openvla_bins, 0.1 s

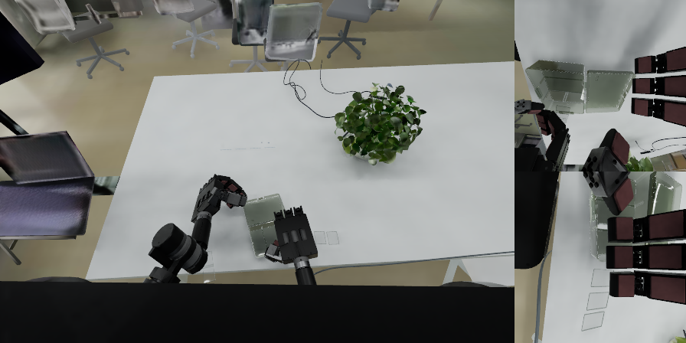R 86 241 888, -74 -4 67, 60 -49 64, 8, tips -18 94 159, -33 97 128, -37 117 105, -35 139 83. L -55 102 898, 79 -57 23, 19 -12 -97, 59, tips -23 -98 157, -25 -155 168, -28 -181 147, -27 -199 118. Base. Camera 933, -2 -57 -82

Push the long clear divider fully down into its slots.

127 131 130 119 128 125 15 128 128 128 128 128 128 128 128 128 128 128 128 128 128 128 128 128 128 123 128 128 128 128 128 128 128 128 128 128 128 128 128 128 128
